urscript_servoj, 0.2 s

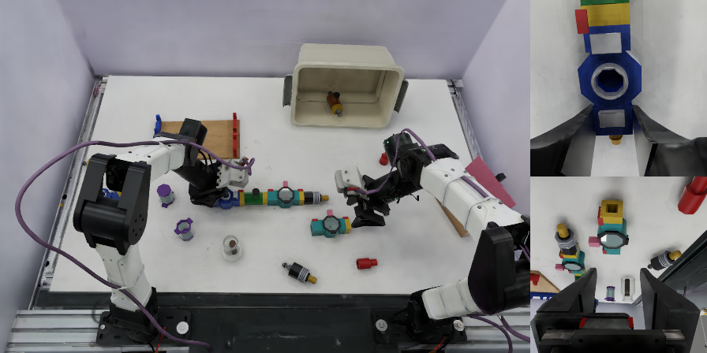R joints 12 82 58 -58 -43 -81, 232 -165 117, -4 68 -73, -99 -10 -3, 53. L joints -14 107 66 -41 28 72, 321 171 26, 0 -49 -87, -100 -2 1, 30. Camera -184 49 954, 52 -1 -85, -1 -100 1
servoj([0.2037, 1.4331, 1.0045, -1.0151, -0.7423, -1.4158]) # right
rq_move(110) # right
servoj([-0.2500, 1.8653, 1.1529, -0.7177, 0.4932, 1.2544]) # left
rq_move(174) # left

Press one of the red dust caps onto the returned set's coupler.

servoj([0.1330, 1.3401, 0.8742, -1.1049, -0.7763, -1.5409]) # right
rq_move(112) # right
servoj([-0.2471, 1.8701, 1.1616, -0.7216, 0.5012, 1.2654]) # left
rq_move(254) # left
